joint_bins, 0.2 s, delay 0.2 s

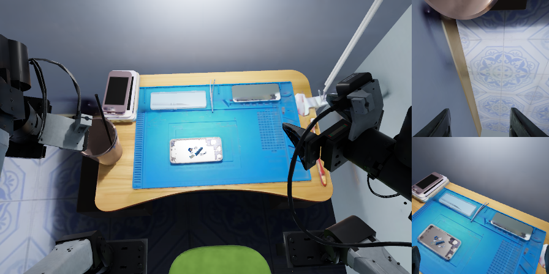R joints 22 37 56 -46 -8 -3, 208 -158 568, 76 47 -45, 52 -85 -2, 97. L joints 6 70 75 -80 -18 102, 225 348 488, 22 33 -92, -98 9 -20, 47. Camera -1 36 1003, 37 -3 -93, -5 -100 1

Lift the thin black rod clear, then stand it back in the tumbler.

129 128 128 127 129 128 255 128 128 128 128 128 128 124
